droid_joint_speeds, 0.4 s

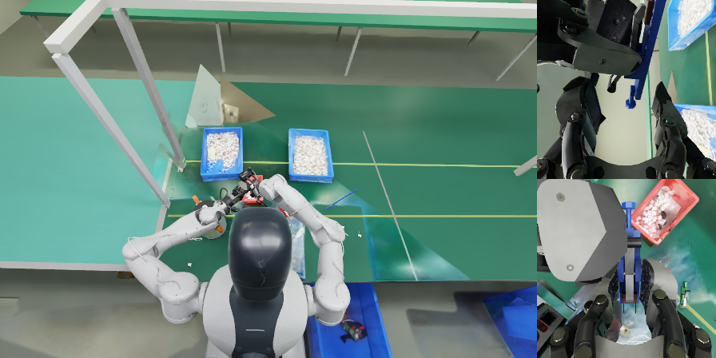R joints -13 -76 34 -87 -34 14 84, 517 36 339, 40 38 -83, 71 -70 2, 24. L joints 24 -37 -8 -102 117 16 -7, 537 73 342, 71 -70 1, 5 3 -100, 54. Camera -108 -20 1408, 55 -1 -84, 2 -100 2

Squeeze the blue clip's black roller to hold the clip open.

[0.00, 0.00, 0.00, 0.00, 0.00, 0.00, 0.00, 1.00, -0.01, -0.06, 0.00, 0.04, 0.00, -0.01, -0.03, 0.56]
